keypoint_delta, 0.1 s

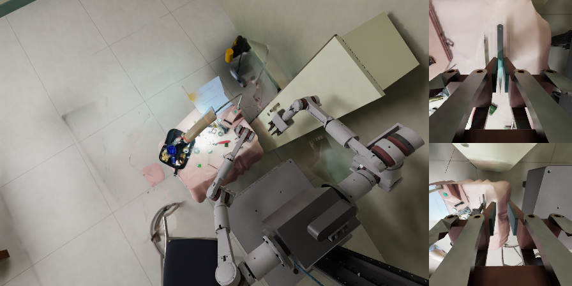R 311 1153 344, -8 100 -5, 58 1 -82, 19. L 180 1406 368, 16 98 10, 54 -1 -84, 8. Camera 1436, 0 97 24, 100 0 0

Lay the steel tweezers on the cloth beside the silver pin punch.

R500500500497500504503500497 L500500500496500506503500495
